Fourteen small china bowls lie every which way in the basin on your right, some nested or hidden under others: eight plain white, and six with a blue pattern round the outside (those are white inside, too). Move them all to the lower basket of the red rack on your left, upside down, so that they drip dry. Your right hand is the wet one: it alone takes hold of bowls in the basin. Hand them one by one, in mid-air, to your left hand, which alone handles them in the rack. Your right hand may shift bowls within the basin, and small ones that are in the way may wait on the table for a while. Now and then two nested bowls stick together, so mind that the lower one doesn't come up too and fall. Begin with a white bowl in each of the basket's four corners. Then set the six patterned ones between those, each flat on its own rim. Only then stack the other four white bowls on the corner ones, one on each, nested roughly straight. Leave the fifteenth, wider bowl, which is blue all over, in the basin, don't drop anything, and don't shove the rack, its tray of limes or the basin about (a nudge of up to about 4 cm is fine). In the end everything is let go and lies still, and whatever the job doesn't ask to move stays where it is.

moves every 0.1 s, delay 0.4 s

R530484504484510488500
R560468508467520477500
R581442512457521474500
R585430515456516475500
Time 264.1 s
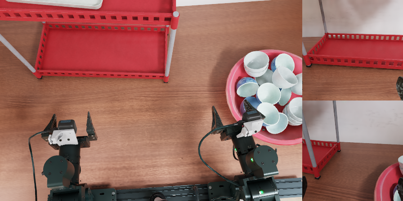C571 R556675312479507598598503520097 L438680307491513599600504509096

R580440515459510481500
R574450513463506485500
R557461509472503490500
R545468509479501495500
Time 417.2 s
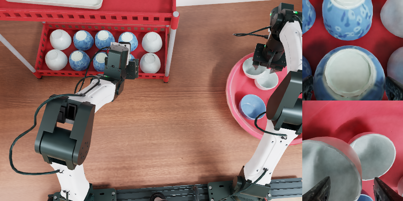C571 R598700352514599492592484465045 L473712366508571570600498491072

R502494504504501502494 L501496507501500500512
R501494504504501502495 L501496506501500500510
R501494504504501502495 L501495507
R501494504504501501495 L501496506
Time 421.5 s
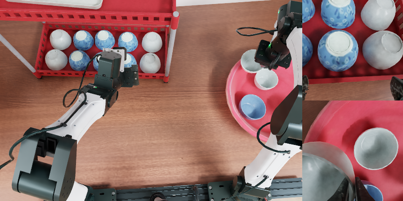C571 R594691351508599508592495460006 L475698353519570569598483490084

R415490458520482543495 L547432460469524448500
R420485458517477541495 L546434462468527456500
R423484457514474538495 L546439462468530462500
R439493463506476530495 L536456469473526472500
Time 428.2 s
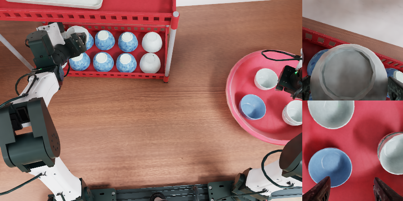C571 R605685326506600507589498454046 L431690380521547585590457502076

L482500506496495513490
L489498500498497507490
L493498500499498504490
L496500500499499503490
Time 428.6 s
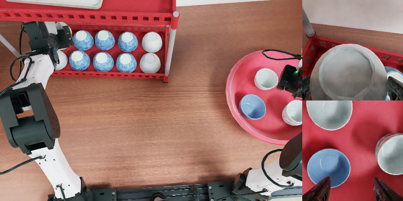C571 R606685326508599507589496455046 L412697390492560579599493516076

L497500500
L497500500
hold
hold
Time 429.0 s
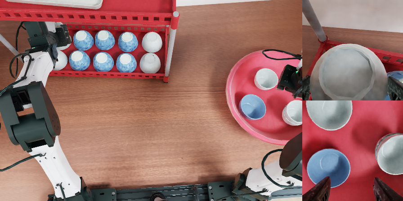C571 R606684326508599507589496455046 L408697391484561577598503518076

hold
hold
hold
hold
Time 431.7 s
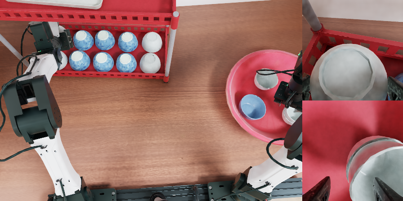C571 R618708319524596485581472448046 L407707394482562576598505519076

R499500501500500500460 L500499500501500500512
R500500500500500500477 L500499500501500500510
R500500500500500500495
R500499500
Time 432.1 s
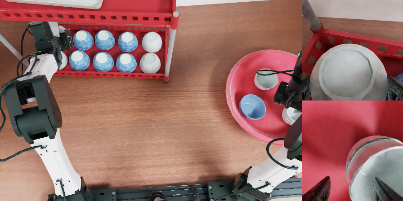C571 R618708319524596485581471449035 L407707394482562576598505519076

hold
R502478504503500499496 L501483495
R505457509505500497496 L502467491502500500500
R504462509505500498496 L504461485
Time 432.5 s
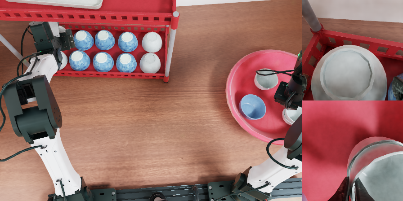C571 R618708319524596485581472449005 L407707394481561577598505519087

R505473509506500497496 L503454485505500501500
R501486503503500498496 L503459485505500501500
R500490501502500499496 L502470487503500500500
R500490501 L502483488
R501489501 L502488489
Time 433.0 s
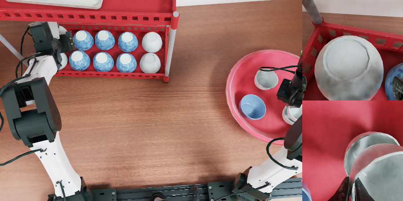C571 R618703319523596484581472449005 L408705390482563575598505519087

R500490501 L502489490
R500489501 L501486492502500500500
R500490501 L501482494503500500500
R501490501 L501481494504500501500
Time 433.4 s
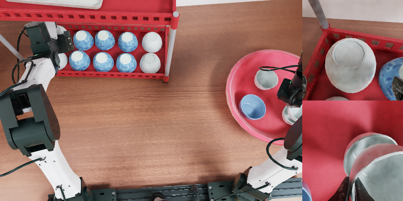C571 R618703319523596484581472449005 L408699386482562576598505519087

R501490502 L500482496504500501500
R501490502 L500482498503500500500
R501492503 L499482501504500500500
R501495502 L499481501504500501500
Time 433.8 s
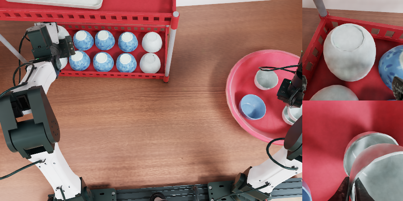C571 R618703319523596483581472449005 L410702382482564574598505519087

R501498502 L499481501504500501500
R501498502 L499481501504500501500
R501498502 L499483502503500500500
R501498502 L499490501
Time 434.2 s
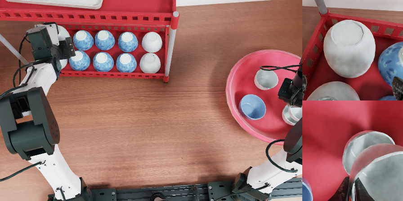C571 R618701319524596485581472449005 L410702381482564574598505519087

R501499502 L499497501
hold
hold
hold
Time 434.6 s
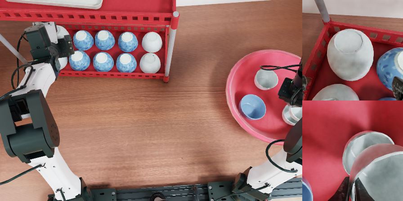C571 R618701319524596485581472449005 L410698381482562576598505519087

hold
L500498501
L499498502
L499498502
R476475506513502505496 L541487486505502491500
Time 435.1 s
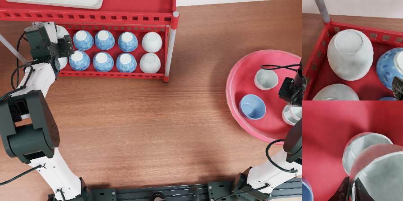C571 R618700320524596486581472449005 L410698381482562576598505519087

R452449512526504510496 L582475469510505482500
R430432512539504517496 L606468453508507471510
R418434508543503523496 L608466449505508464510
R419448505538499528496 L589473450496505459505
R424455509534496530496 L577483450487504457500
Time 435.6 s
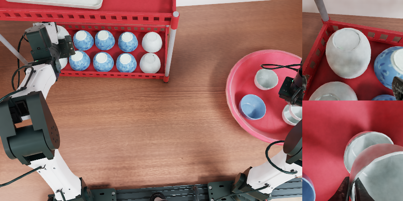C571 R616696320523597491581476446005 L414696379484561577598502519087

R427456513532492531496 L573480456484504457500
R427454512530489531496 L575474459484505457500
R427451511528485532496 L576466462482504459500
R427450509525482532496 L576458464481504460500
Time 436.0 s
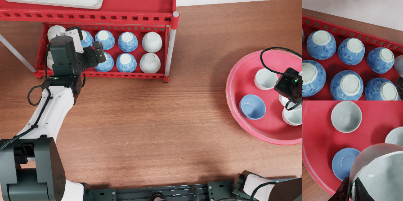C571 R597672322513594532581509442005 L445682365507557582596475509096

R427452507522479531496 L576457463479503462500
R427454504519476530496 L574461460475503464500
R431477495512477526496 L574466458470503466500
R436500486505479522496 L573467458467502469500
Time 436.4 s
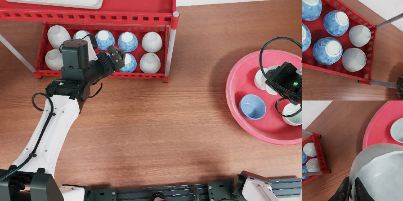C571 R576649327486571569579551465005 L470673348538564567577439516096

R445540476495486515496 L569473462465501473500
R455566472489494509496 L565482466463501477500
R460581469487498505496 L548496478469500484500
R465582471488501503496 L532505486475500490500
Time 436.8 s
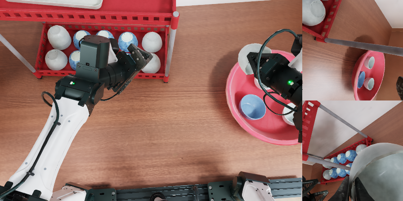C571 R556633329457543579569572498005 L494660334561563548555422531096

R468578472490502504496 L515508495485499495500
R469576473491504504496 L507508501493500498500
R471564480493502507496 L504510502496501499500
R474553487494500510496 L504510503496501500500
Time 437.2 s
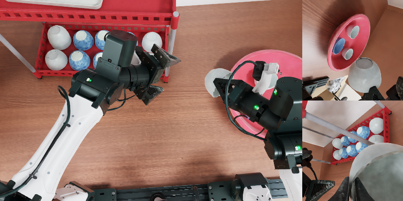C571 R538650317443542570562578503005 L512651324575559529540424552096

R482523506498493516496 L504510502496501500500
R485503517500483520496 L504510503496501500500
R487486522507474518496 L504510503496501500500
R484484514511465514496 L504510503497501500500
